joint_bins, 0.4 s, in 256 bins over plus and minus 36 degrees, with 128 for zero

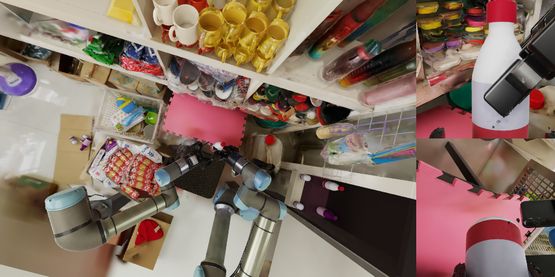R joints 62 -133 139 -114 -48 -30, 374 -320 682, 51 50 -70, -28 87 41, 47. L joints 13 -57 95 -193 -80 176, 365 -282 658, 37 -83 -42, -91 -41 0, 76. Camera 372 -226 1601, 6 -5 -100, -8 -100 4

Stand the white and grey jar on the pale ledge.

79 124 130 111 64 183 20 128 128 128 128 128 128 221
